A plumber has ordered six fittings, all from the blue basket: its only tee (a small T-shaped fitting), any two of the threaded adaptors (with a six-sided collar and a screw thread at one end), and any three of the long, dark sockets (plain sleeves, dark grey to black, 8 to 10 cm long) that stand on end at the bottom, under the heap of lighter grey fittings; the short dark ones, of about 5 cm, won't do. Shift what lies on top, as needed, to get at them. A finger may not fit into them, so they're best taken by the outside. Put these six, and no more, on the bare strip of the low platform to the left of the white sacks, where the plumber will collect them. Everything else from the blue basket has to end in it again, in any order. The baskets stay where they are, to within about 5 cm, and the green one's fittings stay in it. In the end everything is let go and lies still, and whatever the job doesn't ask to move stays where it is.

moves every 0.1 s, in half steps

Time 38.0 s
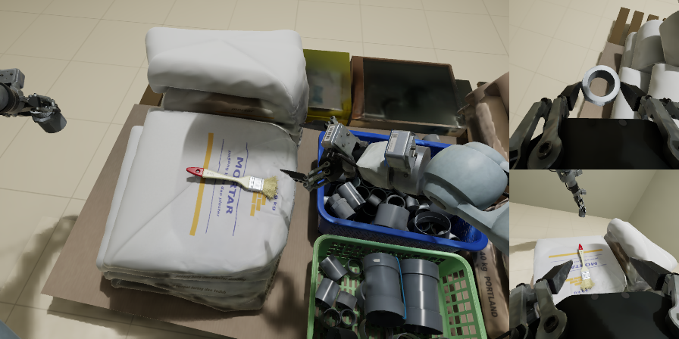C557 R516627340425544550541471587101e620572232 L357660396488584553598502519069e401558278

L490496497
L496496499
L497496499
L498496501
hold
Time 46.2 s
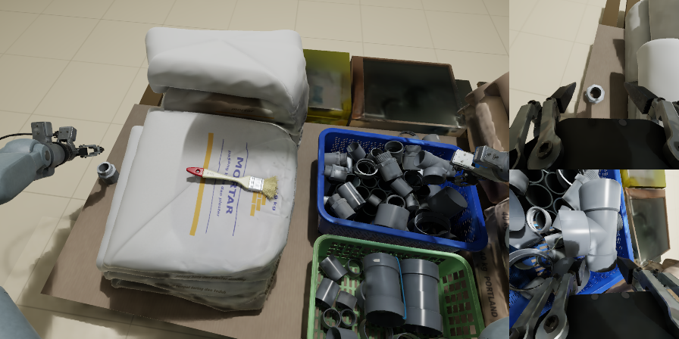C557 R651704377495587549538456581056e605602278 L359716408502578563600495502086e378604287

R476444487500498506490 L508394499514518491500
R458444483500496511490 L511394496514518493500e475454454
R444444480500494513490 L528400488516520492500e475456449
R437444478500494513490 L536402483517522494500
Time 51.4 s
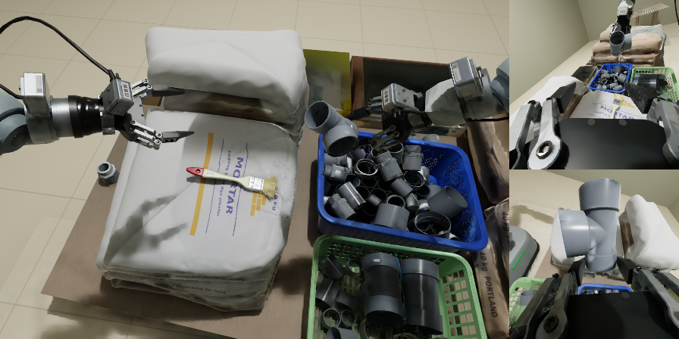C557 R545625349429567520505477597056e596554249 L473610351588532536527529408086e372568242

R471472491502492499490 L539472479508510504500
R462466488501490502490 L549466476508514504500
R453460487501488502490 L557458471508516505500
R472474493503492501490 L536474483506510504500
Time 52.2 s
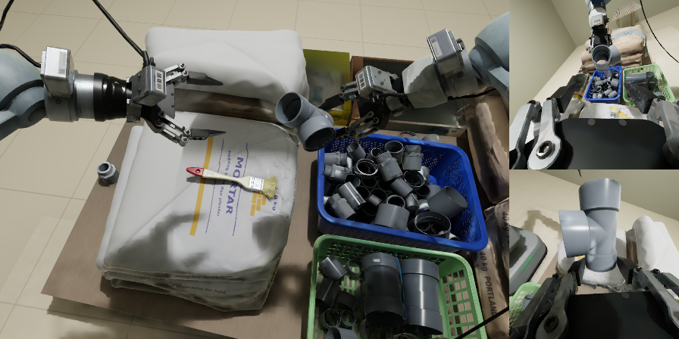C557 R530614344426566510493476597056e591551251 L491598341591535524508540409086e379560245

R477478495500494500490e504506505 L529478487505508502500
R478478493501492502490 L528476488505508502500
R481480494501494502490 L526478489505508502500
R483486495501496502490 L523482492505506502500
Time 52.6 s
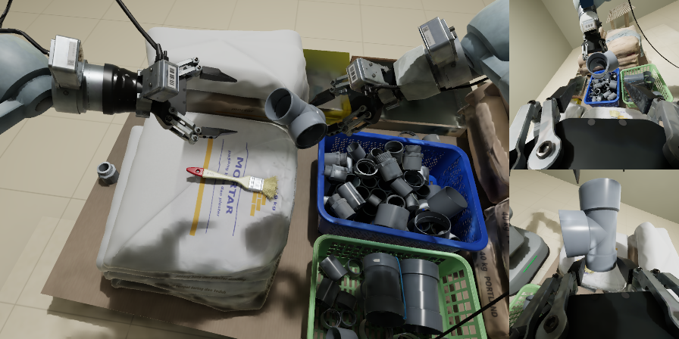C557 R525611343425565507489476596056e591552252 L497594338591536520502543410086e381558246

R488488496500496500490 L517486494504504501500
R490490497 L513486495504504501500
R491490499502498499490 L511490496
R495492498 L509490497
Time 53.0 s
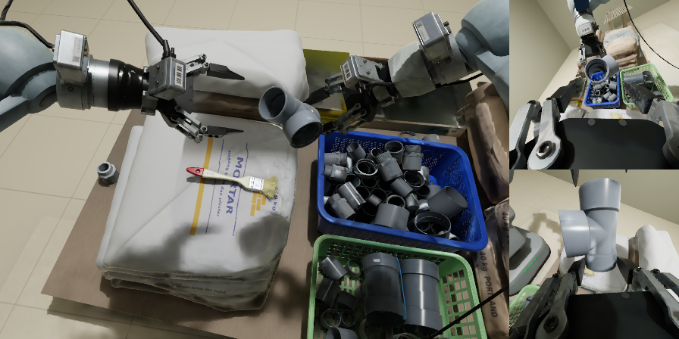C557 R523609343425566506487476596056e590551252 L499592337591536519500545411086e383556247

R496492499501498502490e511508502 L508492497503502501500
R495492498e512510504 L509492497
R497494499501498502490 L509490497503504501500
R499494498 L508492497
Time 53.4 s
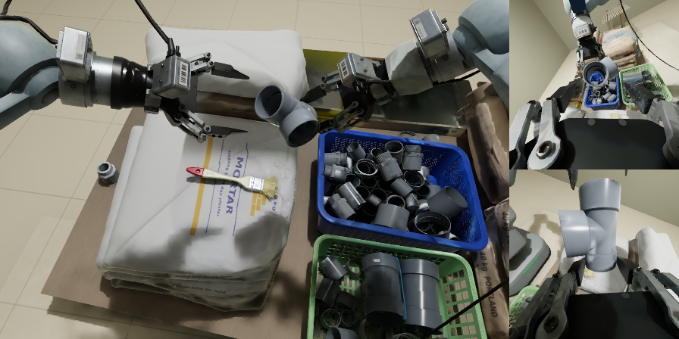C557 R521608342424565505486476596056e591552252 L501591336591537517498546411086e384555247

R502496499 L503494501
hold
R504498499
R504498499
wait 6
L522506507499500503500e516490514
L564518517496500508500e544474539
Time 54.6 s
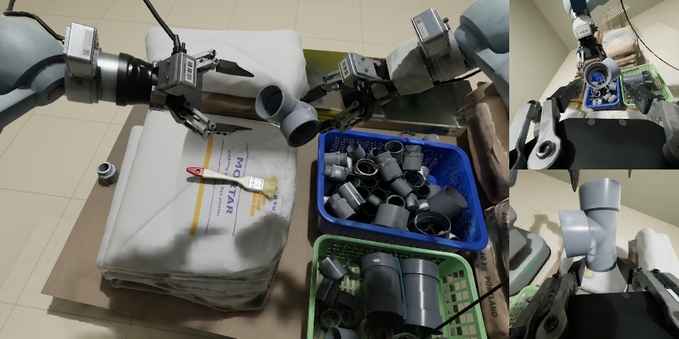C557 R521608342424565505486476596056e591552252 L505591337591538517498546411086e386554249

L574524518497500510500e552472545
L541514507e528486524
L508504504
hold
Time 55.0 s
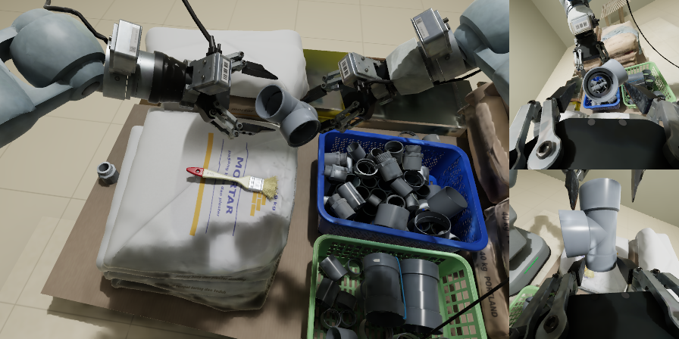C557 R521608342424565505486476596056e591552252 L512594339590541516496545411086e391551254

hold
hold
L500500500499500498460
L500500500499500498460
L500500500500500500460
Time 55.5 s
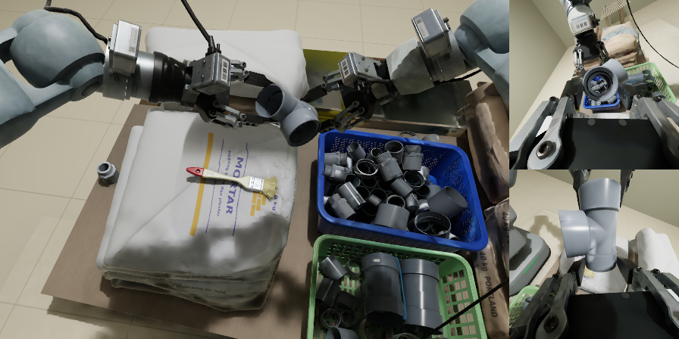C557 R522608342424565505486476596056e591552252 L512594339590541516496545411056e391551254

L500500500500500500460
L500500500500500500460
L500500500500500500460
L500500500500500500460
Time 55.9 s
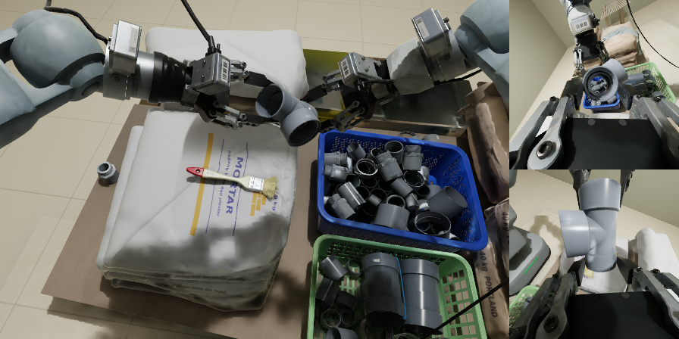C557 R522608342424565505486476596056e591552252 L512594339590541516496545411056e391551254

R500500500500498500540
R500500500500498500540
R499502503500500500540
R498502501500500500524
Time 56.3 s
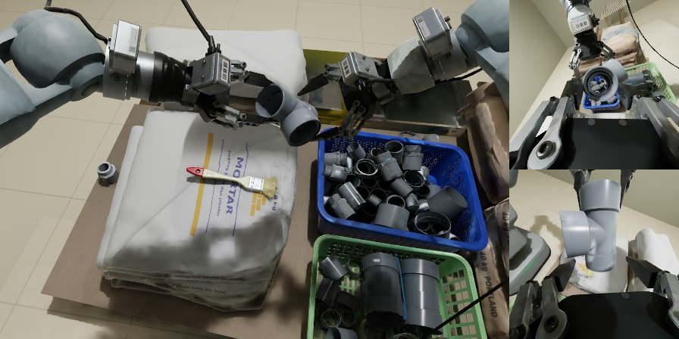C557 R522607342424565505485476596092e591552252 L512594339590541516496545411056e391551254

R498502501500500500510
hold
hold
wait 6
L484508521496494501490e501500504
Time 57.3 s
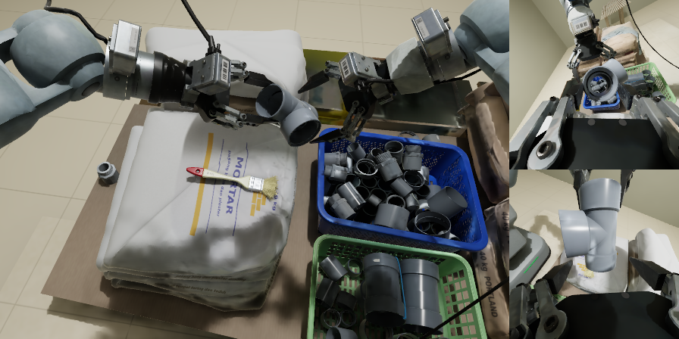C557 R522608342424565505485476596101e591552253 L511594339590541517496544410056e391551254

L435536574488478507490e500504513
L365574640474458511490e500510523
L291614680463442515490e498516537
L222648683454428521490e499520543
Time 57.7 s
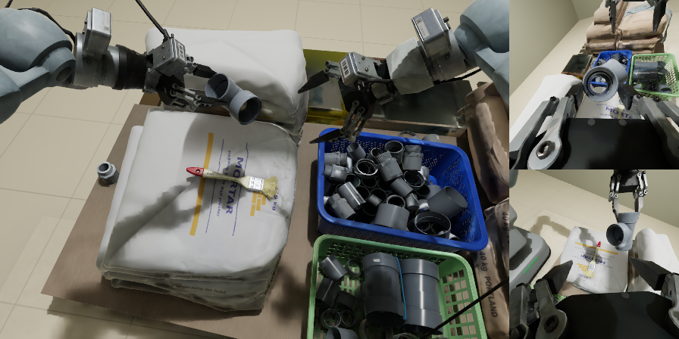C557 R522608342424565505485476596101e591552253 L479613367576555533523525406056e391553259

L315594607473454514490e497514527
L289600582472452516490e498516529
L202636571456434524490e501520538
L269604549470450517490e498518529
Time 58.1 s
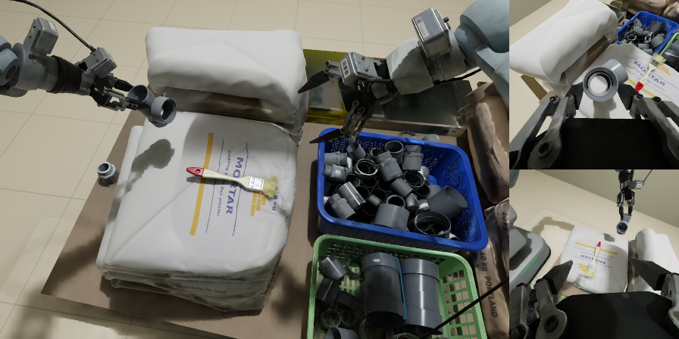C557 R522608342424565505485476596101e591552253 L430638385552574542556508418056e391557265

L280586514472454516490e498518524
L234590487463442522490e501518532
L295568487477456519490e497516520
L337544474482466515490e497512516
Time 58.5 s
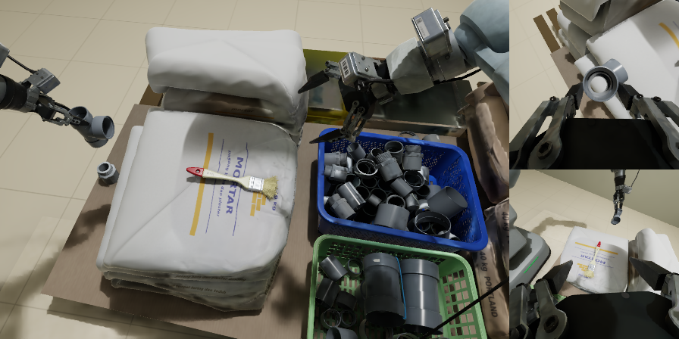C557 R522608342424565505485476596101e591552253 L388653383529587539579501439056e390560270

L343532465479466514490e501512521
L361528467484470514490e497512516
L444510486494488506490e499504504
L491498499
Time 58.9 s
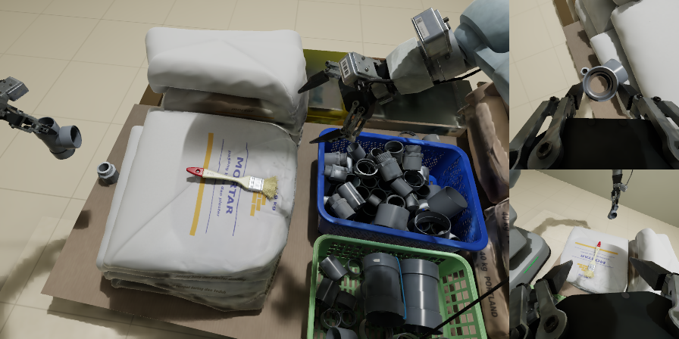C557 R522608342424565505485476596101e591552253 L367657378517592535587502451056e390562272

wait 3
R499502504498502501500e499500503
R499510520497510503500e496502508
R497522544496520506500e495504515
R502538563492528507500e493508522
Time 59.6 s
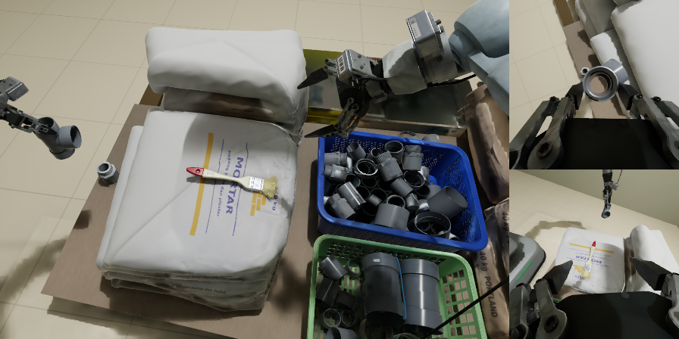C557 R521609347423563510493476597101e590553254 L367657378517592535587502451056e391562272

R508554580490534508500e490512531
R519570595489542506500e489516534
R534588605487550505500e488518536
R551606607485554501500e487522541
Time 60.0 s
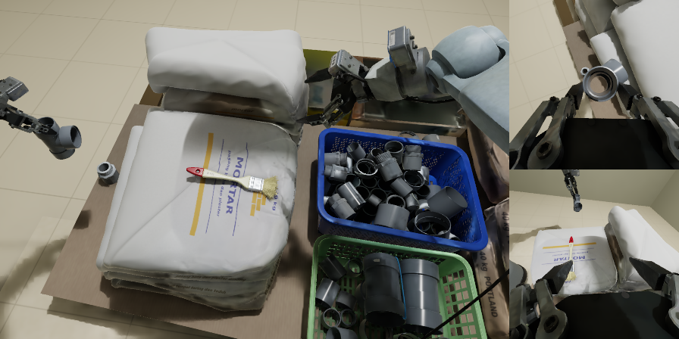C557 R523622367426560529524483596101e588555261 L367657378517592535587502451056e391562272

R575628603486558497500e486524543
R596642595485560493500e484526544
R617658577483560487500e483530547
R634664560482560481500e482532545
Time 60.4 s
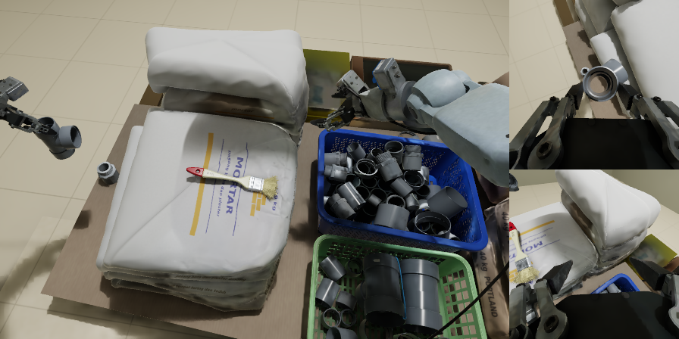C557 R541649388447567552563489577101e584561270 L367657378517592535587502451056e391562272

R649664536482560474500e483534542
R656658509484556472500e483534540
R657648486483550470500e482534538
R656634467482546468500e483534536
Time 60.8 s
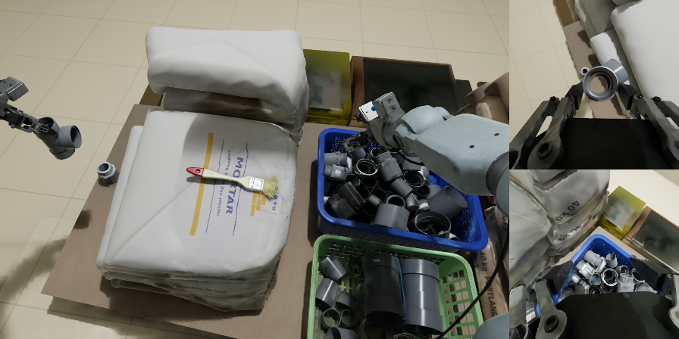C557 R572681393486580559586481547101e581568278 L367657378517592535587502451056e391562272

R646614456484540467500e486532531
R632592448485534469500e487530528
R612572445486528473500e487526524
R592552450487522477500e490522519
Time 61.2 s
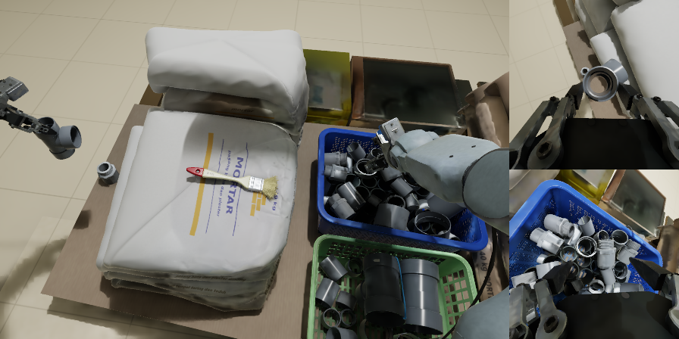C557 R601701383522585548589463525101e578574284 L367657378517592535587502451056e391562272

R567536461491516482500e494516513
R539520478496510489500e496510508
R513510489e497504503
R505502496
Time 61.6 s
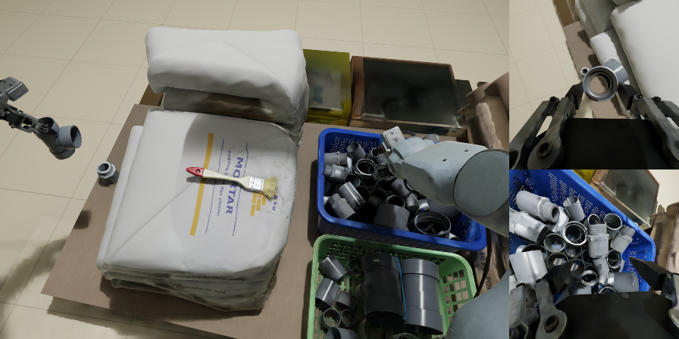C557 R607705379530584544588457521101e577576286 L367657378517592535587502451056e391562272

R504500499
hold
hold
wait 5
R503510503500500500475 L501528508
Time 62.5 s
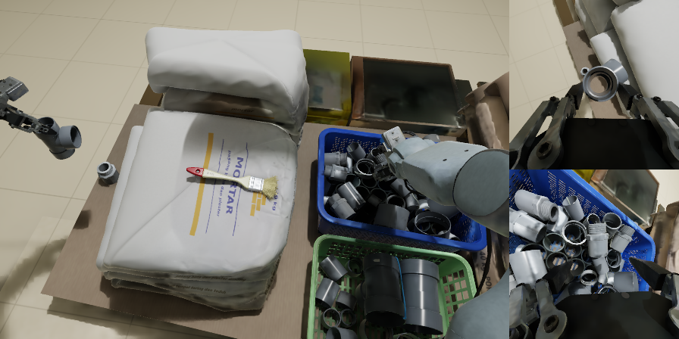C557 R608705379531584544588457521099e577576286 L367658378517592535587503451056e390562273

R506518506500500500475 L501558515
R508522510500500500482 L503578514
R505512509500500500495e531518497 L503548508
R503512509e536520493 L505546509
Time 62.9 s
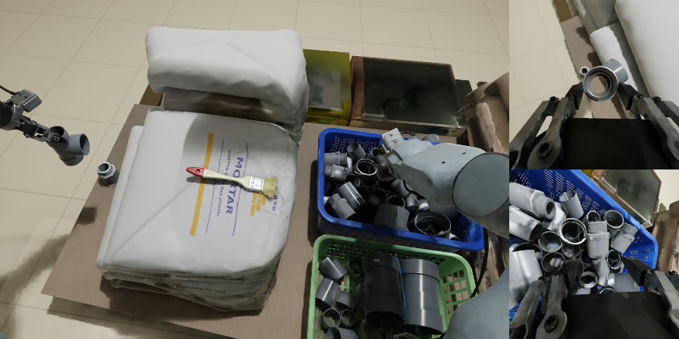C557 R609709380531585544588457521078e579580287 L367669381517592535587503451056e389567277

R502518512 L504558518
R504522511 L503576514
R506514506 L500546506
R505510507e518516498 L502542510
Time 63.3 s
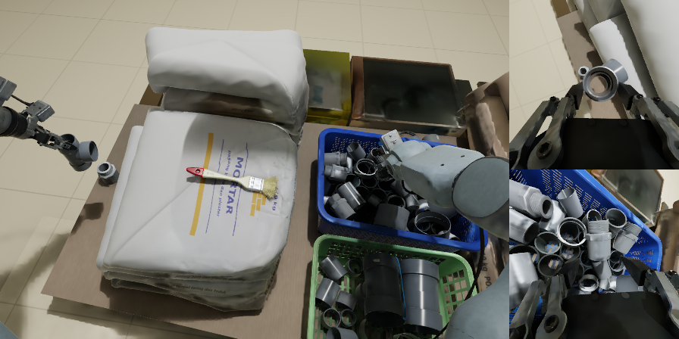C557 R610712382531585544588457521078e582584288 L368680383517592535587502451056e388572281

R505512509e523520498 L502556518
R505518509 L501576515
R503510508 L499546509
R505510507 L500544511
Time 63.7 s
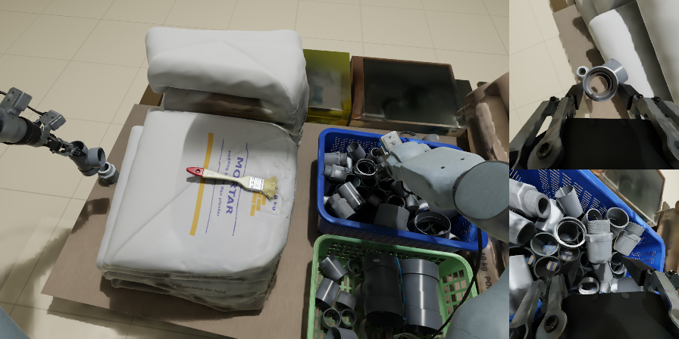C557 R611715383531585544588457521078e584587288 L369691385517592535587502451056e388579285

R505512509 L500556519
R505518509 L500576513
R503510508 L496546508
R503508508e513514500 L497544510
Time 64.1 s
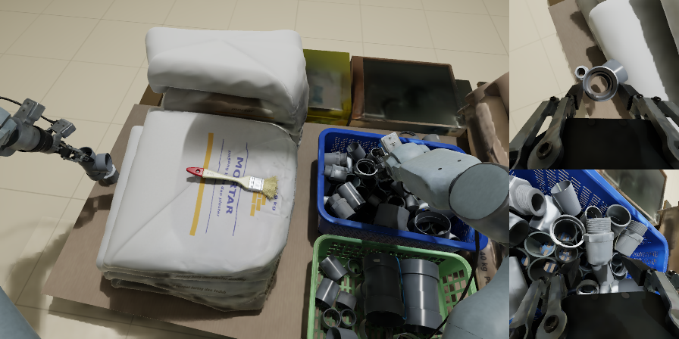C557 R612717384531585544588457521078e584590289 L369702388517592535587502451056e388586290

R502510510e515518499 L500556517
R505514509 L500572511
R507514508 L496572506
R508514510 L495572504
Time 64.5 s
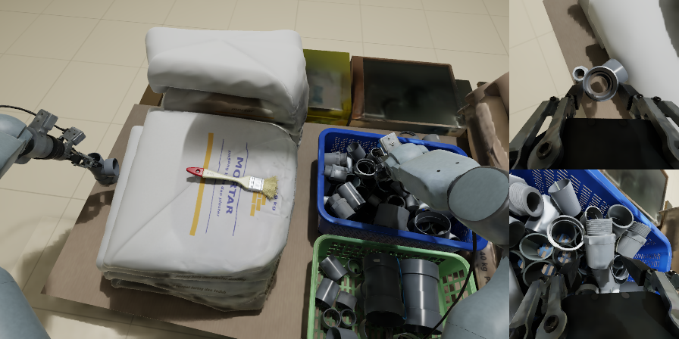C557 R612720386531585544588457521078e586593289 L369714390517592535587502451056e389594294

R505512509 L496560501
R505514509 L496562499
R503514509 L497566503
R503512509 L497560499
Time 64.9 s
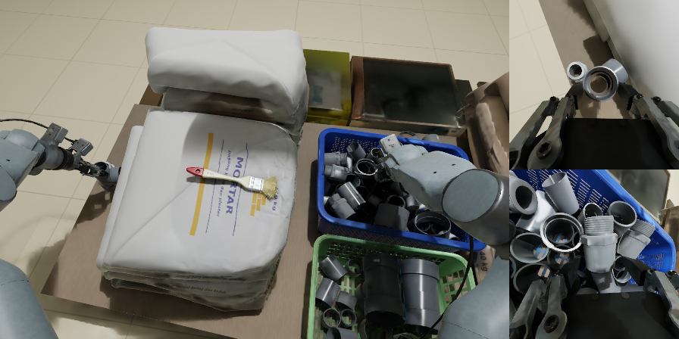C557 R614723387531585544588458520078e586597291 L369728390517592535587502451056e389604298

R502510510 L498548501
R501508508 L497540503
R500508506 L496538501
R500506506 L496530501
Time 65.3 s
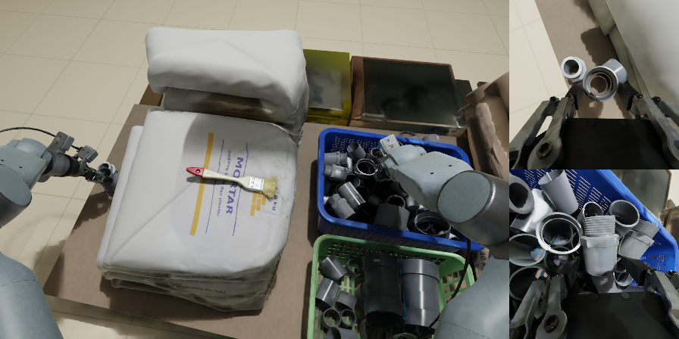C557 R615725389531585544588458520078e585600291 L369737390517592535587502451056e390611300

R499504504 L497522503
R501504504e509508497 L499518503
Re511506496 L499512503
R503504503 L499508503
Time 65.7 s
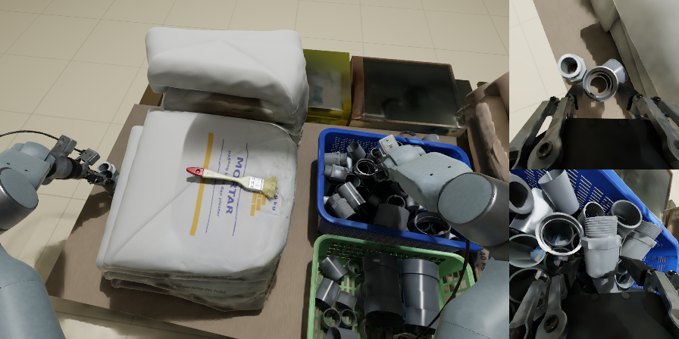C557 R614726389530585544588458521078e586601291 L369740390517592535587502451056e391614300

R504506505 L499508503
R506508504 L498508501
R504508505 L498508501
R502508506 L499508503
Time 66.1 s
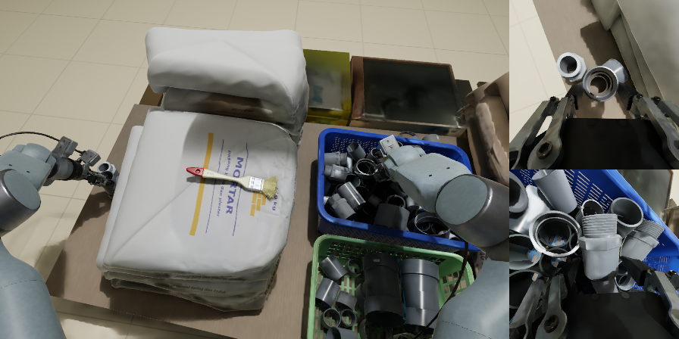C557 R616728390531585544588458520078e586603292 L369741390517592535587502451056e391615300

R499504504 L501506502
R499502504500498500460 L501502502500500500518
R499502504500498500460 L501504502500500500518
R501500502500500500460 L499504503500500500515
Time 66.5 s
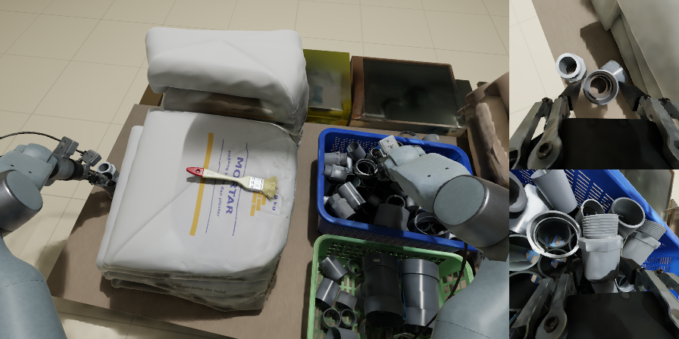C557 R616728390530585544588458521061e586604292 L369742390517592535587502451070e391616301

R500500500500500500460 L498502501500500500505
R498500501500500500460
R498500501500500500460
hold
R500474500 L497454499
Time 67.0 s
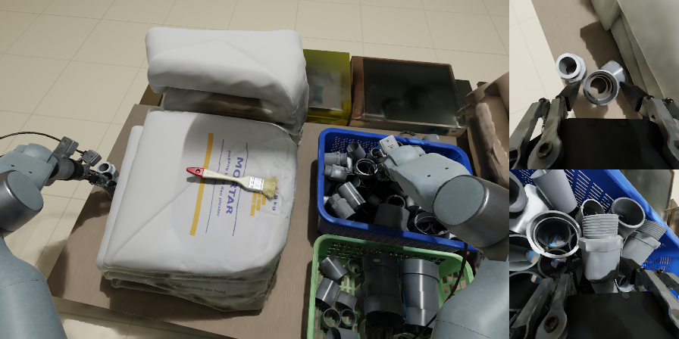C557 R615728390530585543588458521061e586603292 L369741390517592534587502451072e391615300

R500448500 L497408499
R502428506 L500380506507506495514
R506424504 L504384501512512491514
R503428501 L499388496513514489509
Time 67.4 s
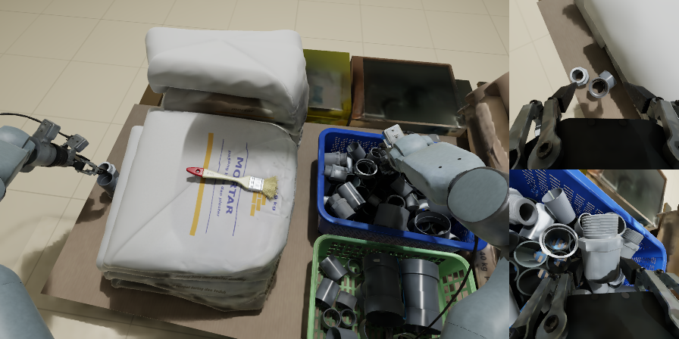C557 R615716390530585543588458521061e586594289 L370718391523590538584502445085e387600295

R503428501 L501386497513516489500
R497428499503498501490 L513386495513518489500
R494428496504494501490 L524388491515520488500
R481430488505490502490 L544398482516520490500
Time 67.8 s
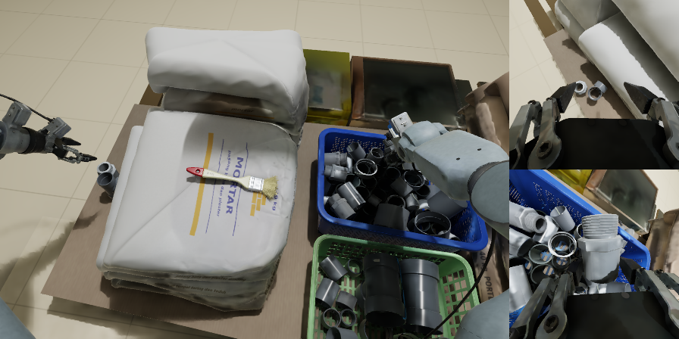C557 R613702390528584546588458523061e587584284 L374695389535583543575502434086e382589286

R469430486505488502490e496432465 L559406475516520490500
R453430476508482504490e497426456 L582418468516522490500
R441430472510478505490 L589428464516522492500
R431434463511476507490 L598434458514522491500
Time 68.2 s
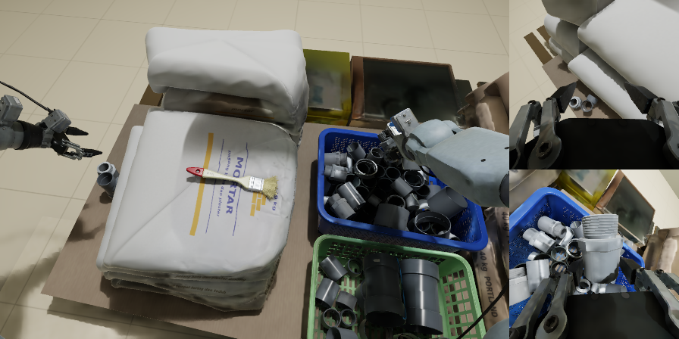C557 R603689385519582554585459533061e588570276 L390678383546576546564507424086e380577274

R429434462511474507490 L597436457514522491500
R429434462511472507490 L598436458514522493500
R430434464511472507490 L598436458515522495500
R429434462511474507490 L598434458515522495500
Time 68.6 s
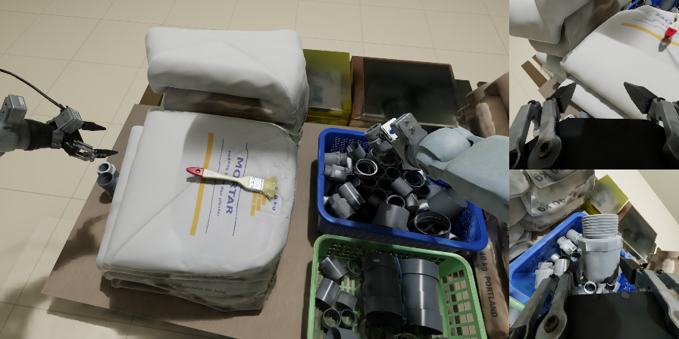C557 R591678378505579562579459545061e591561265 L407666377556569546553513416086e379569265

R428432464512474509490 L596436459513522495500
R428432464512474509490 L596436459514522497500
R430434464513474506490 L596436459515522499500
R428434464513472506490 L595436457515522501500
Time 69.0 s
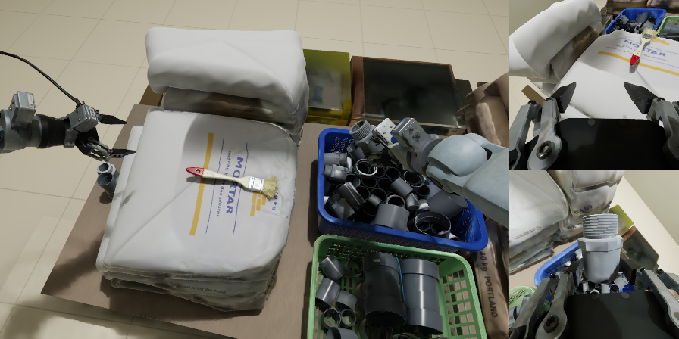C557 R574663370487572568570458558061e594553251 L428651368565563543538522410086e381561256

R428434464511474507490 L595436457515522501500
R430430466512474509490 L598434458515522499500
R428430464512472509490 L598434458515524501500
R428430466513474506490 L596436459516524503500
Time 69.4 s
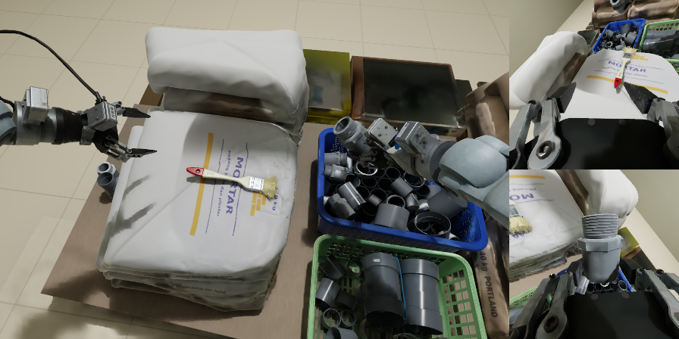C557 R560651363470566568559457568061e596550240 L448638360571559539524533409086e384555249

R426430467513474506490 L596434461515522501500
R424430466513472508490 L596434459516522503500
R426430467513472508490 L596434459515522505500
R428432464511474507490 L596434459515520505500
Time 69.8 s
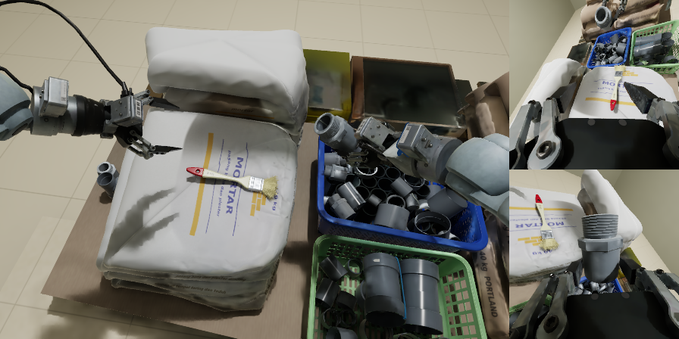C557 R547639356455560566549454574061e598549233 L464626353574557535511542410086e388551245

R428430464513474506490 L596436459515520505500
R426428465513472508490 L595438457515520507500
R426430465513472508490 L594436460516520509500
R426430467513472508490 L594436460513520508500
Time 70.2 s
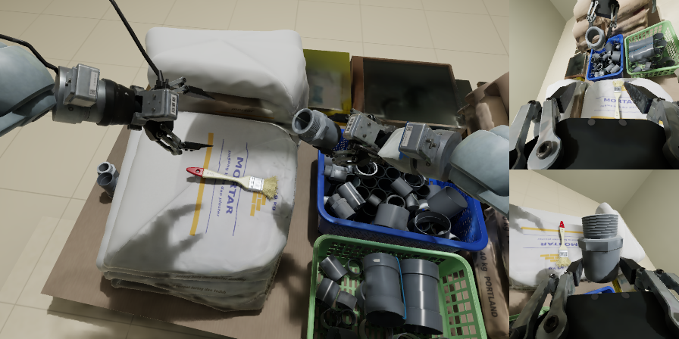C557 R531625348438551559534449579061e600549227 L486611344576557530494553415086e396545241

R426430465513472506490 L594436460513520508500
R428430466513474506490e497496491 L593434462516518509500
R429426468513474508490 L593432462516518509500
R460456483508484504490 L553460477510512505500
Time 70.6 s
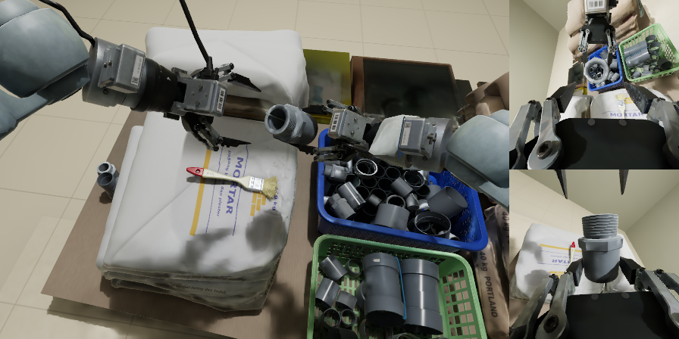C557 R518613341426544550522445580061e600549226 L504599337577559526481560422086e403540239

R488482496504496501490 L515486495
R500494500
R500496500
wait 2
L515510507499498503500e512496510
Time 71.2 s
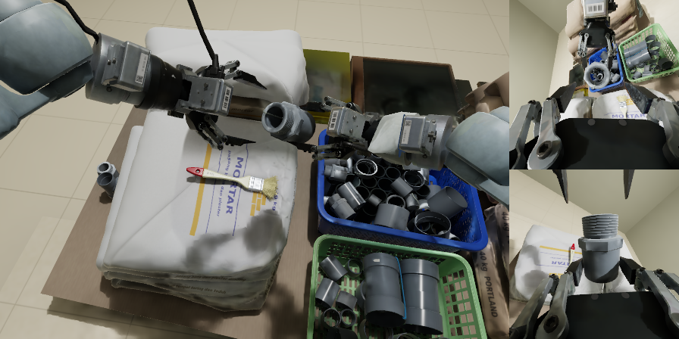C557 R517612341425544550521444580061e600549226 L505599337576559527480561423086e405539239

L547532519501494508500e539486526
L559538517500496511500e548484532
L535526502498500505500e526492520
L509506501
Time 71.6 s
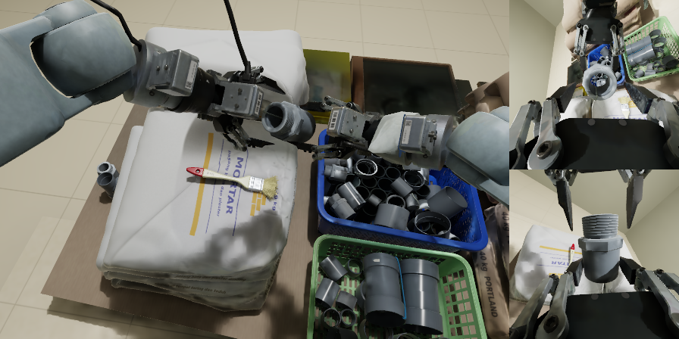C557 R517612341425543550521444580061e600549226 L513604340573562528480560422086e411537243

hold
hold
hold
L501500497500500500460
L501502497500500500460
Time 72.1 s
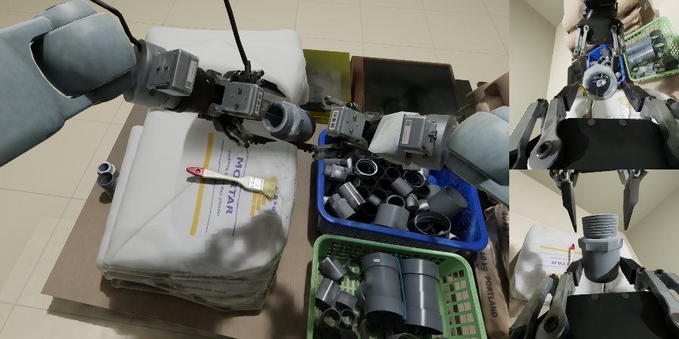C557 R517612341425543550521444580061e600549226 L513604340573562528480560422066e411537243

L499502498501500502460
L500500500501500502460
L500500500500500500460
L500500500500500500460
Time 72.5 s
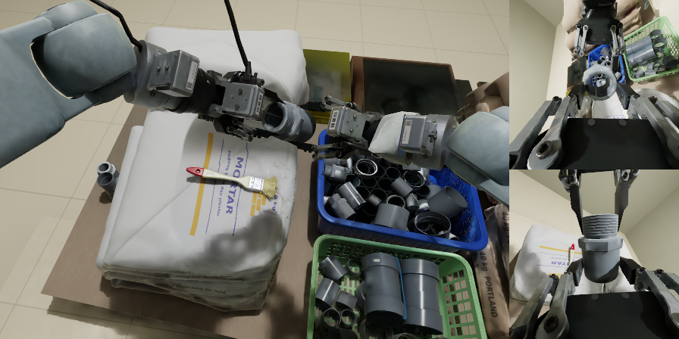C557 R517612341425543550521444580061e600549226 L513604339573562529480560422051e411537243

L500500500500500500460
R500500500498500501528
R500500500498500501528
R500500500500500500524
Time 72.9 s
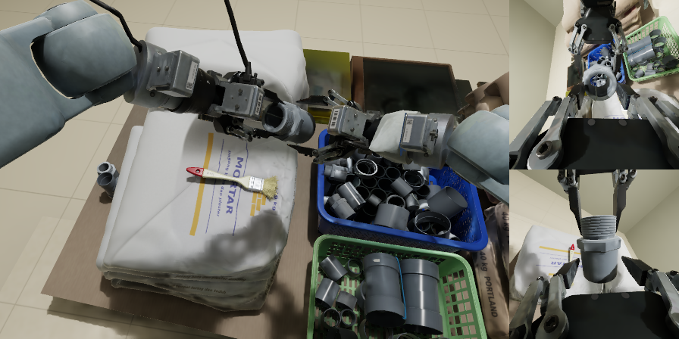C557 R517611342425543550521444580083e600549226 L513604339573562528480560422051e411537243

R499504498500500500509
R499504498
hold
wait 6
L483504519497494499490e498502507
